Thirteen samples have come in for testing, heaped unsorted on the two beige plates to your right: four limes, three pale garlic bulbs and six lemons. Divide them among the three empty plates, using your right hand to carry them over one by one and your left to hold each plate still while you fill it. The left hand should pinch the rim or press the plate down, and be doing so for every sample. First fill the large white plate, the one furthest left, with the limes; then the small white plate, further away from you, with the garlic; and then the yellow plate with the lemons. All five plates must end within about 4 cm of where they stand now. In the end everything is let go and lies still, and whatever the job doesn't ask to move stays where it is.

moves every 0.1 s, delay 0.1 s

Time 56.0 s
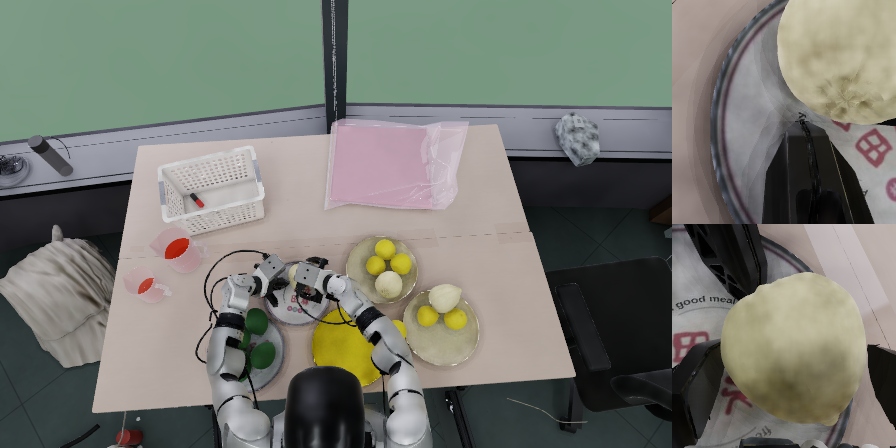C564 R480768344434562542532473591082e532726287 L469772340558575531562484423000e444726282

R497496501 L495514492496498502500
R497496501 L495514492496498503500
R498497502 L495514492496498503500
R498496501 L495514492495498502500
R498496501 L495514492495498502500
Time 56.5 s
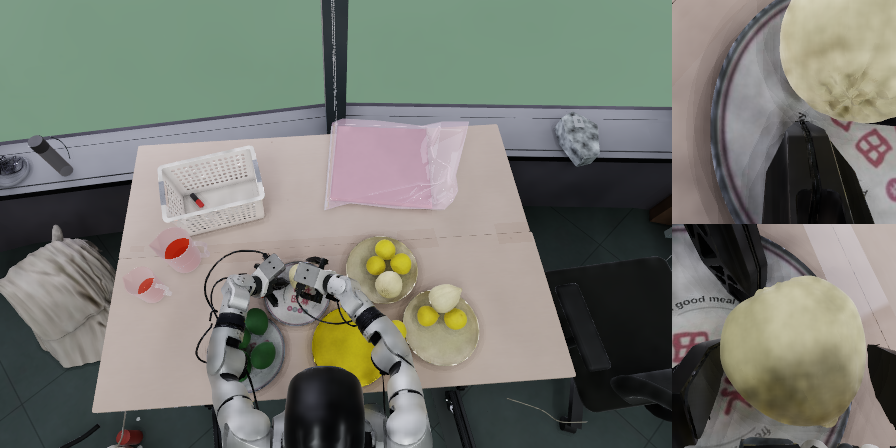C564 R480768344434562542532473591082e532726287 L469772340558575531562484423000e444726282

R497495501 L495514491495498502500
R498497501 L495514492496498503500
R498497501 L495514492496498502500
R498497502 L495514492496498502500
R498497502 L495514492495498502500
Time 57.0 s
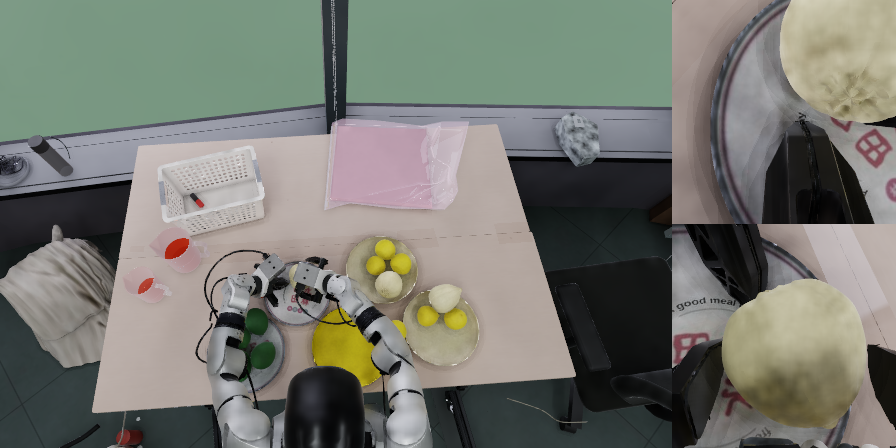C564 R479767344434562542532473591082e533726287 L469772340558575531562484423000e444726282

R502488497 L494515491495497502500
R504477493 L494515491495498502500
R520466484498509501500 L495514492496498502500
R533460477495520503500 L495514492495498502500
R548461471494529503500 L495514492495498502500
